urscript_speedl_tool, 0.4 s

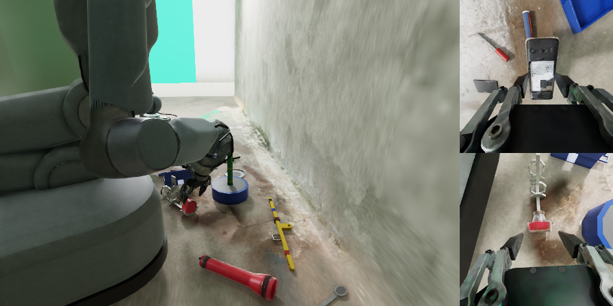R -139 480 776, -31 90 30, 69 0 72, 73. L -378 493 1154, -2 100 1, -24 0 -97, 52. Camera 558, 0 36 93, 100 0 0

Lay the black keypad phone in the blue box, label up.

speedl(in_tool([0.000, 0.000, 0.000, 0.00, 0.00, 0.00]), a=5) # right
rq_move(68) # right
speedl(in_tool([0.109, 0.047, -0.013, 0.01, 0.00, -0.49]), a=5) # left
rq_move(227) # left
